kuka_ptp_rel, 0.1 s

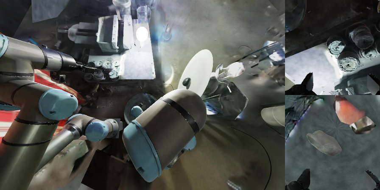R joints 130 -61 148 -188 -94 -12, 191 61 366, 17 7 -98, -82 56 -10, 87. L joints 74 -130 123 -113 -90 7, 359 332 816, 48 -10 -87, 31 95 6, 88. Camera 88 -5 1216, 30 2 -95, 7 -100 0

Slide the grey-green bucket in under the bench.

R: PTP_REL {A1 0.13, A2 3.78, A3 -1.14, A4 -1.97, A5 -0.04, A6 -1.40}
L: PTP_REL {A1 -0.79, A2 0.50, A3 -2.53, A4 2.40, A5 2.13, A6 -5.07}
